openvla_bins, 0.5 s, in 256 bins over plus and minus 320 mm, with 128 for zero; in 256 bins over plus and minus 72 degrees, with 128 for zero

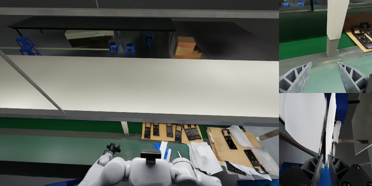R 667 774 1003, 81 -32 49, 14 -71 -69, 8. L -229 525 1101, 24 -22 95, 96 21 -19, 47. Camera 1340, 0 -65 -76

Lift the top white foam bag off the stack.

103 89 129 126 110 111 0 138 132 125 141 121 146 141
